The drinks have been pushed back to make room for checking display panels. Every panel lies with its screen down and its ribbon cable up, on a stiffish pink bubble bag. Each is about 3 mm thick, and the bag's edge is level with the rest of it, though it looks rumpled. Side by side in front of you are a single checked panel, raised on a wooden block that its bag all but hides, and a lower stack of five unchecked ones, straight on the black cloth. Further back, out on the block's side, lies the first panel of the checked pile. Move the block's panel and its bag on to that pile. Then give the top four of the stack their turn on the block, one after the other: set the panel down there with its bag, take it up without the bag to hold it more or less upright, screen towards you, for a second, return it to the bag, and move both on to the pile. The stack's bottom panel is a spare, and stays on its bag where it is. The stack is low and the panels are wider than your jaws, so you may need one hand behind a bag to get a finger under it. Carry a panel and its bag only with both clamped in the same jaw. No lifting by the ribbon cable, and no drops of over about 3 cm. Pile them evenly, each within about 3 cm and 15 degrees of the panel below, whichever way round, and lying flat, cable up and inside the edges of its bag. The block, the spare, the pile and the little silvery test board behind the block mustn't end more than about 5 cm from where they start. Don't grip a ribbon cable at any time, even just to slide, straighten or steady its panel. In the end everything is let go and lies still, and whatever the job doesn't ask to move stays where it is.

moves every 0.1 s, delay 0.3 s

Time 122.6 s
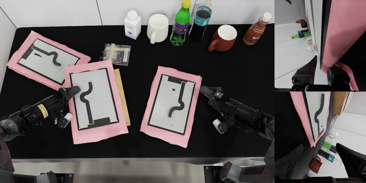C567 R561696329439547563450415516100 L444690333563542565456589486017

L506489505501499502494
L504485505501499502495
L502481504501499501495
L500472504
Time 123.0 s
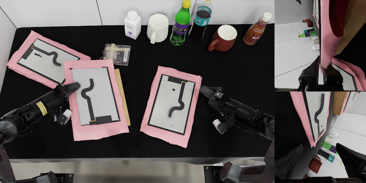C567 R561696329439547563450415516100 L447683333566536566462592488006

L500464504
L501469504
L501477504503499499495
L501485503503499499495
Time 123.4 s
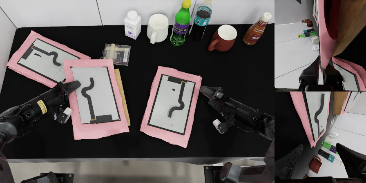C567 R561696329439547563450415516100 L447678334565539565460590487005

L500487504503499500495
L500487504503499500495
L501487504503499499495
L501489504503500499495
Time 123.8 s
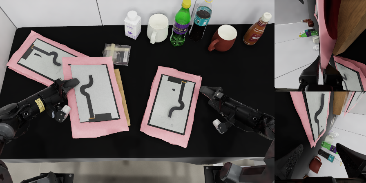C567 R561696329439547563450415516100 L447675334565539565460590486005

L500493503
L500496502
L500497501
hold
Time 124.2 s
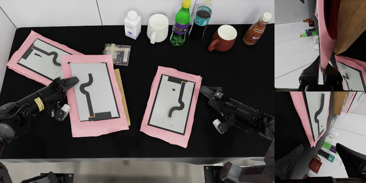C567 R561696329439547563450415516100 L447673334565538566459590488005

hold
hold
hold
hold
